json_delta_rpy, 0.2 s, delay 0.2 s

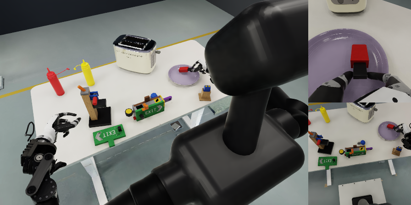R 616 -377 42, 63 51 -59, 63 -78 0, 21, tips -21 119 184, -22 163 203, -34 117 152, -55 123 145, -76 129 139. L 438 328 205, 27 -95 -15, 93 30 -23, 29, tips 21 131 171, 22 195 183, 30 145 130, 52 150 125, 74 154 119. Camera -105 274 811, 58 -31 -75, -47 -88 0

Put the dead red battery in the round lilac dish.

{"right": {"position": {"x": 0.7, "y": -0.2, "z": 0.8}, "rotation": {"roll": 0.4, "pitch": -0.2, "yaw": 0.0}, "grip": 0.41, "index": {"index_x": 0.1, "index_y": 1.0, "index_z": 0.1}}, "left": {"position": {"x": -0.1, "y": -7.7, "z": -10.0}, "rotation": {"roll": 2.3, "pitch": -0.7, "yaw": -1.8}, "grip": 0.35}}
